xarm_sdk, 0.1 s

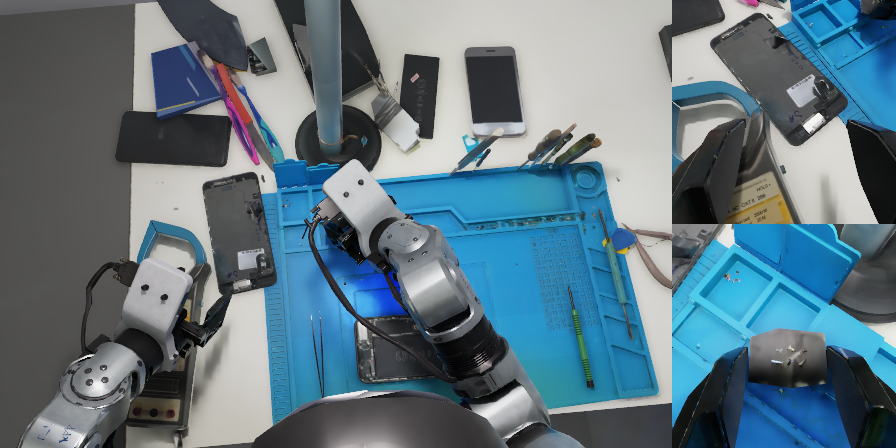R 334 2 35, 53 41 -74, 60 -80 -1, 43. L 244 167 79, 66 -40 -64, -51 -86 1, 56. Camera 118 26 711, 29 -2 -96, -6 -100 0
right.set_servo_cartesian([333.6, 2.0, 35.4, -179.5, -41.9, 36.8])
right.set_gripper_position(452)
left.set_servo_cartesian([244.1, 167.0, 79.4, 178.9, -50.3, -30.0])
left.set_gripper_position(582)

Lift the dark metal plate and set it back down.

right.set_servo_cartesian([333.5, 2.8, 36.0, -179.5, -41.5, 36.9])
right.set_gripper_position(340)
left.set_servo_cartesian([243.9, 166.7, 79.4, 178.9, -50.3, -29.9])
left.set_gripper_position(581)
